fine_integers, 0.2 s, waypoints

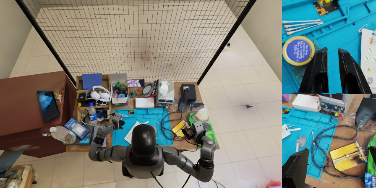R 163 -276 235, 72 34 -61, 38 -92 -6, 80. L 253 154 53, 53 -48 -69, -44 -86 26, 13. Camera -120 36 1118, 50 -1 -86, 1 -100 2
16253,-27573,23540,-25885,-4822,-12594,7980,25277,15367,5275,25224,-4645,9259,1347

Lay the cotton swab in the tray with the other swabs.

16251,-27571,23538,-25886,-4822,-12592,7980,25388,9406,4122,24929,-7367,8825,1189
